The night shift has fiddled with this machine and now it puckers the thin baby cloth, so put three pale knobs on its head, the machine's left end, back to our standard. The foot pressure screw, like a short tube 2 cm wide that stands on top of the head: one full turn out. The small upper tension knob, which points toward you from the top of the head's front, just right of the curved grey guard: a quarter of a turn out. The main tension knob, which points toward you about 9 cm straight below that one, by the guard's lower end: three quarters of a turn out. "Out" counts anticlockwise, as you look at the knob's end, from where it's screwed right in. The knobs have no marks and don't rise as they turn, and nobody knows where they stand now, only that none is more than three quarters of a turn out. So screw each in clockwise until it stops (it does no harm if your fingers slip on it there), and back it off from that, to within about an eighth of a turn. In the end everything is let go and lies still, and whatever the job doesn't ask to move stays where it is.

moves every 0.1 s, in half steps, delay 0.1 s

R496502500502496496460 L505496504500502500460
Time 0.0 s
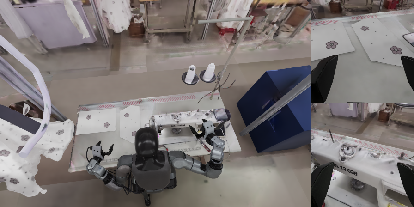C559 R556711354455531584589503546082e572725289 L419755339527529592596495473082e440762277

R492502498505494494460 L506492510501504498460
R483504498513484482463 L516484523503508499461
R474506499518478476482e492518485 L524476534504514500480e471486500
R461512497527466462493 L540464546505520498491e460484510
R449514495533458454500 L554458555507526495500
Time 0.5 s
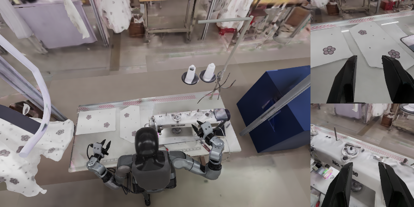C559 R552712353448528581582489556031e571728289 L422752344533527590594496467031e436762281

R438518495543448443500 L568448566508530493500
R432522494546442438500 L576448568508532493500
R430528493547438434500 L589448565506534492500
R427532494548438432500 L593454560506534492500
R429534495548438432500 L601458553503534493500
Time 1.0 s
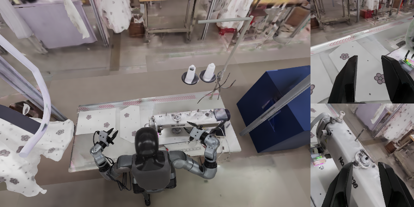C559 R539716352429528565539439569031e570735292 L438739359554517582584496446030e428760295

R429536495549438430500e508496528 L605462548503536495500e484482588
R431538496548438432500e513478528 L612466539503536495500e496482582
R431538496548436432500 L617468530504538495500
R434536499551436436500 L621470521505536494500
R437540501549436435500 L621476516504536495500
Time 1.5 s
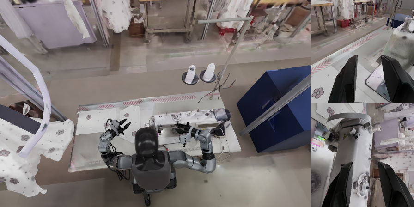C559 R524722351422546543473414542031e572733300 L461729368574510567567497426030e427757314

R447542503544442441500e512446548 L614484508504532497500e532494558
R453542506539448448500e510436540 L604488501505530498500e524494538
R463536507531458459500 L586488497505526498500
R471526506526466468500 L573484495508522497500
R482518505517478479500 L548488497505514498500
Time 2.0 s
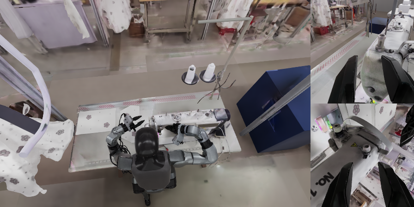C559 R514730352429564531433425500031e574724310 L482727368586506551551499414030e433756325

R489512504511484486500 L532490498504508497500e494494504
R495506502505492494500 L515492501e487492498
L511492496
L505492498
R497496501 L503494499
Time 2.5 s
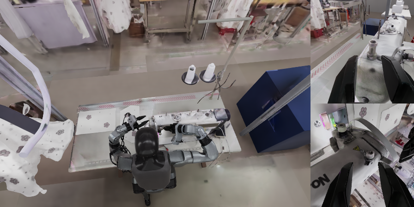C559 R513732353431567529429430493031e574721313 L486727368587505548548499413030e433756326

R497496501 L502494501
R498496499 L502494501
L502494501
hold
hold
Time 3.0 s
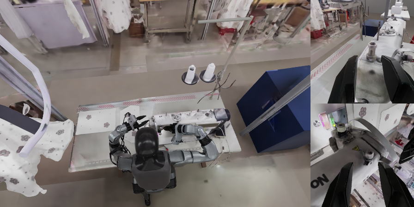C559 R513732353431567529429430493031e574721313 L486726368588505548548500412030e433756326

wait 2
R496500500 L504502500
R490502502 L510502498500496500500
R480508504499500497500 L522502500502490501500
R474514508 L531504500501486503500e512502508
R473520509 L535506506501482503500e509500509
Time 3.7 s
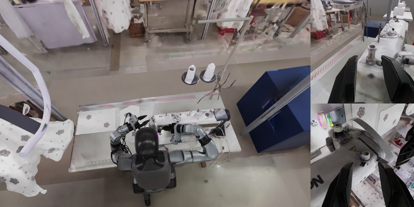C559 R510732353432567529428431491031e573719314 L489726369585504553553500415030e436757328

R474524512499502497500 L538506509499482502500
R479528512 L538502514501484498500
R481528513500502496500 L532502516500484500500
R486524511 L522504515499486502500e509496509
R489518508 L514502513501488503500e499494506
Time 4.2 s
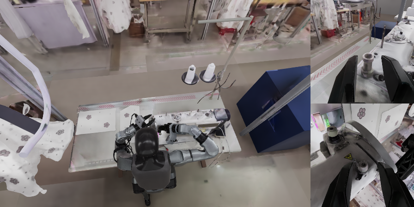C559 R505736355433569529427433491031e573713315 L496726372577504563563500422030e440757330

R496510505 L506502505
R498506504 L506498501
R501504503
R501502503
hold
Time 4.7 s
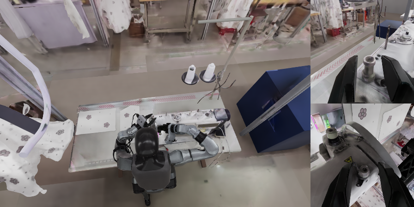C559 R504737355433569529427432492031e572711316 L497727372576505565565501424030e440756331

hold
hold
hold
hold
hold
R500500500499500506478 L499500502500504500480
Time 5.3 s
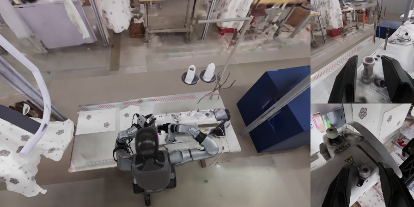C559 R504737355433569529427432492031e572714315 L497727372576505565565501424030e439756331

R500502500498500513478 L499500502500510500480
R499500502498502532488 L496500503500522500488
R496496500501504549500 L501500498498534499494
R494496499499508571500 L501500498498548499494
R493494501499510580500 L501500498498556499494
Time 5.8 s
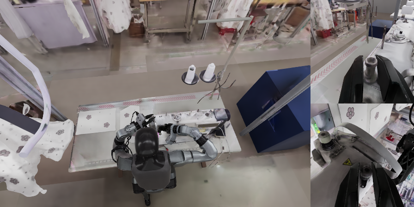C559 R504737356417547530449414497014e572728311 L497727372586505550550500414017e436753331

R493492501498510588504 L502500496500564500504
R494492499497510590500 L502500496501564498500
R496490500493510592500 L502500496501566498500
R496490500492510591500 L502500496499564497500
R498490499488510590500 L500502496501564498500
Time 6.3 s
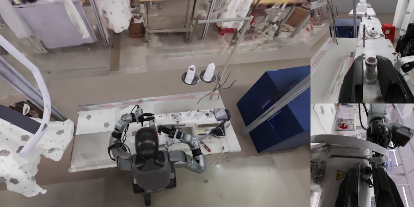C559 R503735356409486539517401503014e560753299 L498727371600506503503499400017e434746335

R498488499485510591500 L500502496501562498500
R498490499487508578500 L498502495501554498500
R498490499489506568500 L497502496500546500500
R499490497493504548500 L497502496500532500500
R499492497495502533500 L497502496500522500500
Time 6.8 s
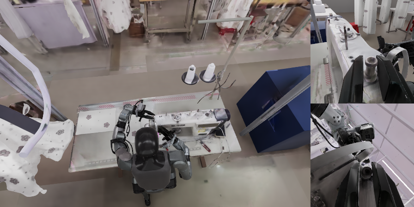C559 R503734357432444548567426507014e544763293 L497727370593505465465499406017e439738343

R498492499497500516500 L499500497500512500500
R498492499497498510500
R496492498
R499492497
R498492499
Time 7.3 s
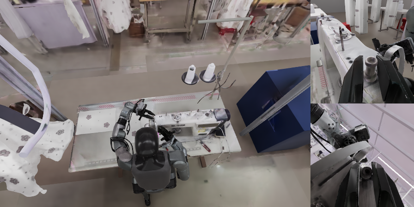C559 R504733357436441549571430508014e542763292 L497727370592505460460500408017e440734345

R498492499
R499492497
R501494498
R501494498
R498494499
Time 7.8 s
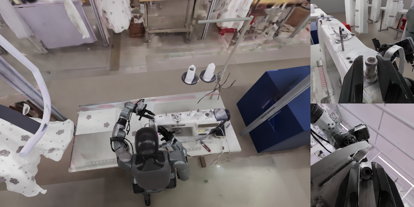C559 R504733357436441549571430509014e542763292 L497727370592505460460500408017e440734345

R498494499
R500494500
R501494498
R501494498504500502518 L500500500500500500514
R501494498503500504518 L500500500500500500514
R495494491504498502512 L500496500501498498510
R496498494 L499496502
R495500496 L498496499
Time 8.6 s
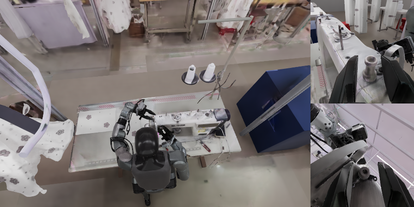C559 R504733357438440550573432508031e541763292 L497727369592505460460499408029e440734345

R497500496 L497496501
hold
hold
hold
L500500500500496500500
L500500500500492500500
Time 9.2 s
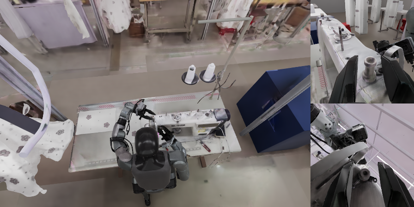C559 R504732357437440550572431508031e541763292 L497727370592504461461499408029e439735344

L502500501500480500500
L502498501500472500500
R500504500503498490500 L502496501503458499500
R498506499504498482500 L504494500503450499500
R498508499509496458500 L504492500503442499500
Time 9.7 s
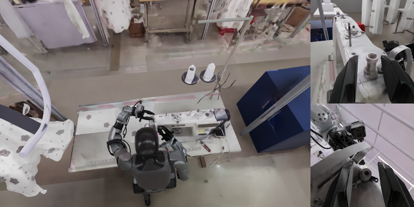C559 R503733356433443548569428509031e545762293 L497728371599505486486498401029e432739338

R502508501513496440500 L506488501503438499500
R503506504517492415500 L504488502503436499500
R506498505516492406500 L502490501504436500500
R506494505517490400500 L499492502504436500500
R508494506515490400500 L498494504502434501500
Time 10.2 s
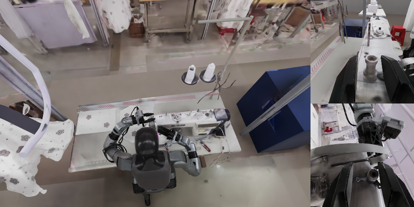C559 R502737355407493535509400503031e560751300 L497727372594505534534500406029e427745330

R509492509513492400500 L497496505502436501500
R511492510510492401500 L496500503500438500500
R511490510509496411500 L494504504500448500500
R511490510506498423500 L496508503497456501500
R508488511503502448500 L496506503499470502500
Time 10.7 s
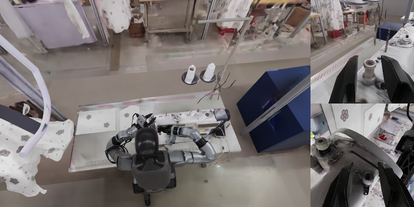C559 R503739354424559528437423491031e573726313 L497726373571504570570501429029e429749329

R506490510500504467500 L500506500499480502500
R504490511498504490500 L499508502497490501500
R501488512 L502506501
R500486513503504504500 L501504503
R500486513503504504500 L501504503
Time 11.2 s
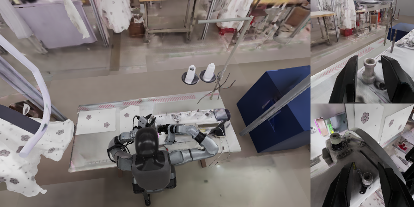C559 R504740354434571526426434492031e572713317 L497726373565504576576501435029e432750331

R500484513505504504500 L501504503
R500484513505504504500 L501504503
R501486512505504503500
R503490508
R502494505
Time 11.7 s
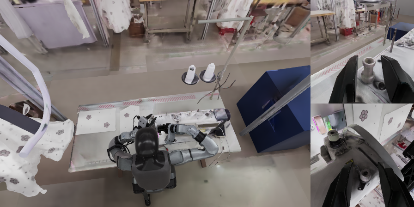C559 R504738355434569528426433492031e572712317 L497726373565505575576500434029e432750331

hold
hold
hold
hold
R500502500499500506478 L498500499500504500481
R500502500499500515478 L498500499500510500481
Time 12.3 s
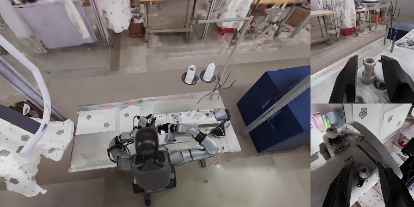C559 R504738356433568529427432493021e572716316 L497727373566505575575500434023e431750331

R500502500500502533488 L497498501502524501488
R497498501502504547500 L501498498502538501494
R496498500501508567500 L502498496502554501494
R496498500500508578500 L502498496500564500494
R496496500499510586505 L502498496500572500504
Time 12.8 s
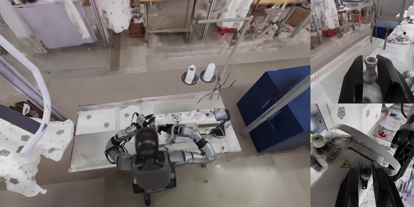C559 R503737356412535532463407499014e570735309 L497727372585505553553500415017e428748329

R496496500499510586500 L502498496500574500500
R496496500493512588500 L501498494500574500500
R496496500491512589500 L501498494501574498500
R497496501488510590500 L501500494499574497500
R498496499486510589500 L499500493499574497500
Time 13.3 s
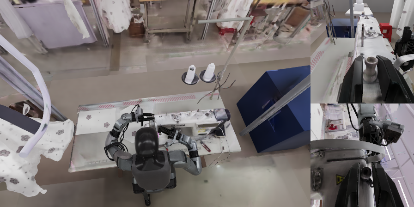C559 R503735356413473540531405504014e555757298 L498727371600505498498499400017e430742335

R498496499485508577500 L498500495500562500500
R498496499487506565500 L496500494500552500500
R498498499490504544500 L498498495501536498500
R498498499494502531500 L497498496501526498500
R498500499495500515500 L499498497502514501500
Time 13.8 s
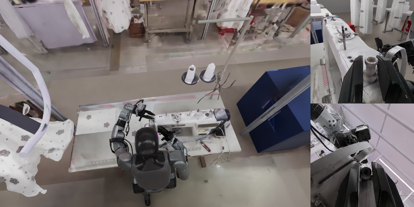C559 R504733356435441548570429508014e541764293 L497727370593504463463499407017e439736344

R496500498497500507500 L499498497502506501500
hold
R496498500
R496498498
hold
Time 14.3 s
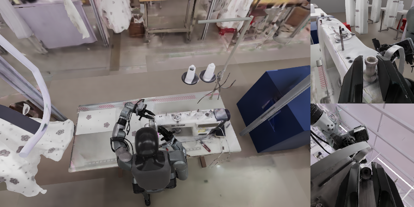C559 R504733356436440548571430508014e540764293 L497727370592505461461499408017e440735344

R496498498
hold
hold
hold
hold
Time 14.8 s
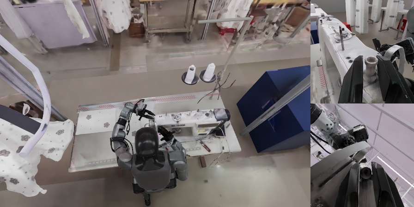C559 R504733356437440549572431508014e539764292 L497727370592505461461499408017e440734344

R498500499500500500518 L500498500500500500514
R498500499502500501518 L500498500500500500513
R498496495504498502512 L500496500501500498510
R497496492
R497496496
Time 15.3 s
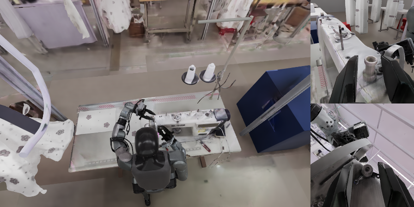C559 R504734357437441550572431509031e539764292 L497727370592505461461499408029e440735344

R499496497
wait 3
R500500500503498490500 L502500501500492500500
R500500500504498482500 L502500501500486500500
R500502500507496457500 L501500503499466502500
R505502503511496441500 L503498504500452500500
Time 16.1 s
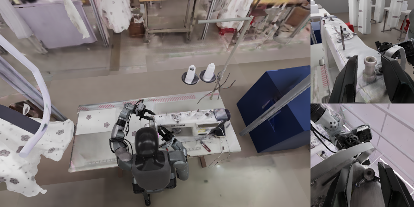C559 R503734356429447546563423509031e545762294 L497727370595505469469499405029e436737341

R505502504516492417500 L504496502500434500500
R505502504516492406500 L506492501503426499500
R506500505515492399500 L502490501503420499500
R508500506514492398500 L501488503504418500500
R509498509512492397500 L498490504502416501500
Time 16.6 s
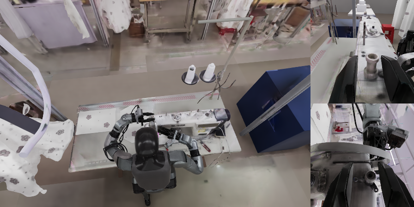C559 R502737355406507533493400500031e563748303 L498728372597504525525499403029e428745331

R512498508511492399500 L496492505502416501500
R512496508508496410500 L495498502501424503500
R513494511504498422500 L494504504499432502500
R510494511501502447500 L494510504498452504500
R508496511499504466500 L496512503496468503500
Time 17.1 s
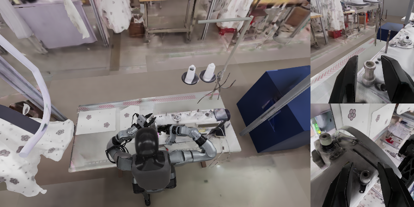C559 R504738355429565528431429490031e573723316 L497725373571503571571500429029e430750330

R505496509497506488500 L494510504498482504500
R504492511500506496500 L499508502499492502500
R504490511 L499508502
R503488512 L499508502
R503486512e499490497 L498508504
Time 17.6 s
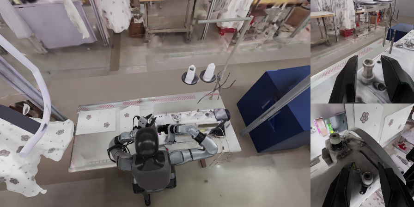C559 R504740354434570526426433492031e572715317 L497726372566503575575501434029e432750331

R503486512504504502500 L498508504
R503486512 L498506504
R501492507 L498504504
R500496504
hold
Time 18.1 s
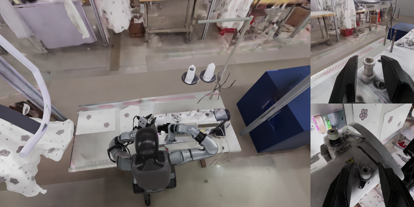C559 R504738355434569528427433493031e572714317 L497726373565504576576501435029e432751331

hold
hold
hold
R502502501501500507478 L500500500500506500481
R500502500500502513478 L500500500500510500481
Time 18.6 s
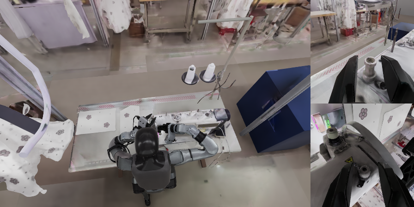C559 R504738355433568528428431493021e572717316 L497727373566504575575501434023e432750330

R501500503502504532488 L499498502500524500488
R499498502502504546500 L501498498500538500494
R497496501501508567500 L502498496500556500494
R497496501501508576500 L502498496500566500494
R497494501499512584504 L503498495500572500504
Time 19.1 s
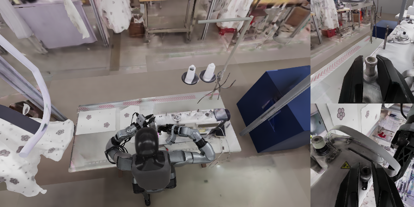C559 R503737356412535531463407499014e570736310 L497727372585505552552501415017e428748329

R497494501499512586500 L503498495500574500500
R497494501494512590500 L503498495500574500500
R496496498492510590500 L500500496501574498500
R496494498488510590500 L498500495501572498500
R497494496486510589500 L498500495501572498500
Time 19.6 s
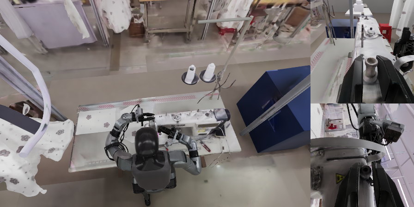C559 R503735357413473541531405504014e555757298 L498727371600504498498499400017e431742335

R497494496487506578500 L496500494500562500500
R498494495488504565500 L495502496500552500500
R496494494492500545500 L495502496500536500500
R496494494494500531500 L495500497502524501500
R495494493498498517500 L494500499502512501500
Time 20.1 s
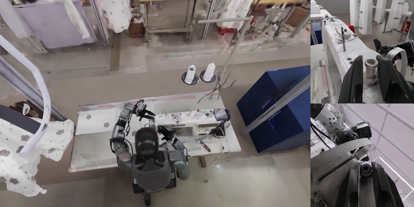C559 R504734357434442549569428508014e541764293 L498727370593503462462499407017e439736344

R495496493500498509500 L496500500
R495496493
R495496493 L496498500
R495496493
R496496494
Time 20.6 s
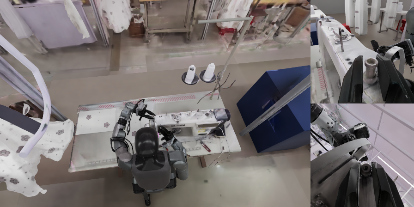C559 R504734357436441549571430508014e540764293 L498727369592504460460500408017e440735345

R495494493
R495496496
R497496496
R497496496
R497496496
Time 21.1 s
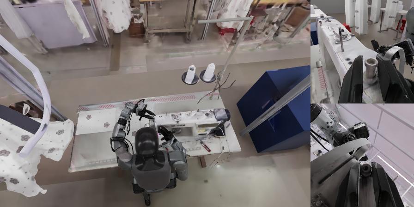C559 R504734357437441550572431508014e540764292 L498727369592504460460500408017e440735345

R497496496
R499496497
R499498497
R499498497
R499498497
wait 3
R499498497502500501518 L497498501500500500514
R499498497502500501518 L497498501500500500513
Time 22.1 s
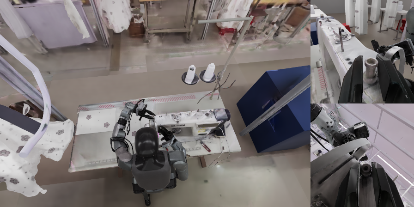C559 R504733356437439548572431508019e540764292 L497727370592505460460499408020e440735345

R501504507496502498512 L500496500501500498510
R502508510495504497500 L504494497
R501506507 L504494497
L501494498
L501494498
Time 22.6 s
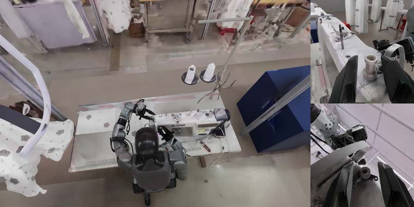C559 R504733357437440549572431508031e539764292 L497727370592505461461499408029e440734344

L501496498
hold
L502498501500490500500
L501498503500480500500
L501500503500454500500
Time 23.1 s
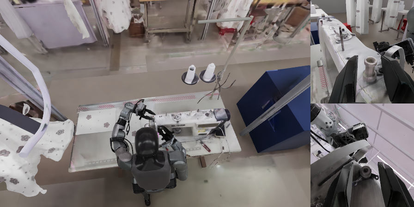C559 R504734357437440550572431508031e539764292 L497727370594504465465499406029e437736342

L503498504500434500500
L504494502502418501500
L506488501502410501500
L502488501504406502500
R501500498 L497490501504404502500
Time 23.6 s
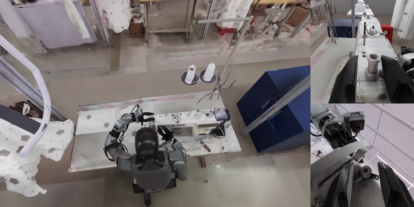C559 R504734357437440550572431508031e539764292 L498728372597505525526498403029e428744332

R501500498 L494494504504408502500
R500500500 L492500503502414501500
R500500500 L492506503499436502500
L493512501497456505500
L494512504497476505500
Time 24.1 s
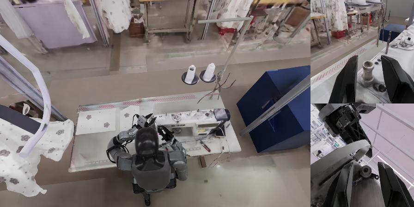C559 R504734357437440550572431508031e539764292 L497725373568503573573500432029e431750330

L496512503496490503500
L498510504
L498508504
L498508504
L498508504
L498508504
L499506502
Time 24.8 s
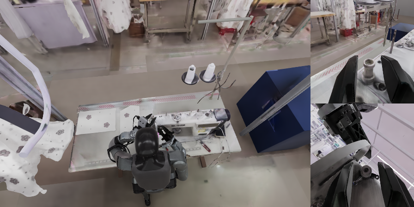C559 R504734357437440550572431508031e539764292 L497726373566504575575500434029e432750331

hold
hold
hold
R500500500501498494478 L500500500500504500481
R500500500504498487478 L499500502500510500481
